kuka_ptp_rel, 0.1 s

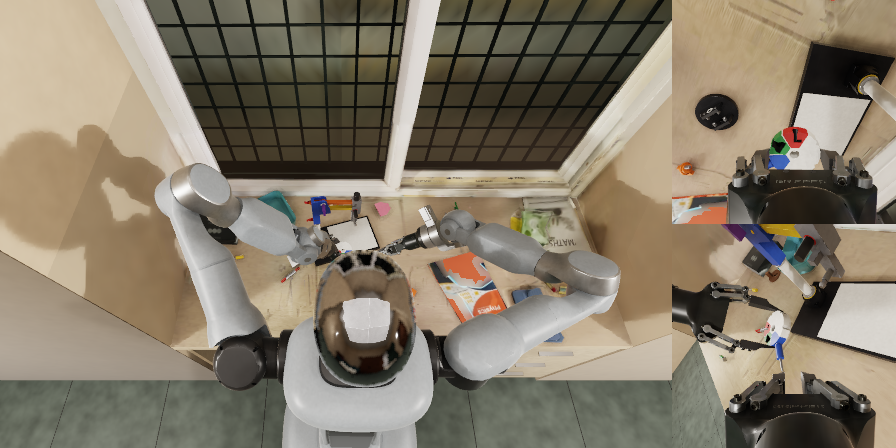R joints 12 29 -77 102 96 -36 -25, 401 -81 167, 1 77 -64, 60 -51 -61, 19. L joints 128 67 -57 -121 72 -4 20, 425 26 145, 36 -37 -86, 87 47 17, 60. Camera -151 26 1309, 50 2 -86, 0 -100 -2

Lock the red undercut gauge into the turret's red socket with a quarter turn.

R: PTP_REL {A1 5.76, A2 0.42, A3 -5.19, A4 1.97, A5 4.03, A6 -0.99, A7 4.80}
R: GRIP(19.3)
L: GRIP(18.5)
